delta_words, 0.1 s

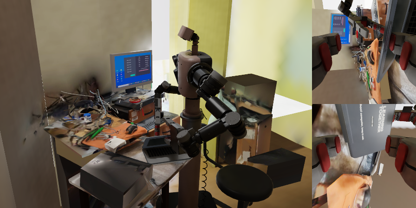R 9 816 1719, -1 34 -94, 0 -94 -34, 106. L 62 722 1548, -28 14 95, 4 99 -14, 106. Camera 919, 0 34 94, 100 0 0

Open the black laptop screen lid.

R left 1 up 1 away 1 tipaway 0 close 1 L left 2 up 9 away 10 tipaway 1
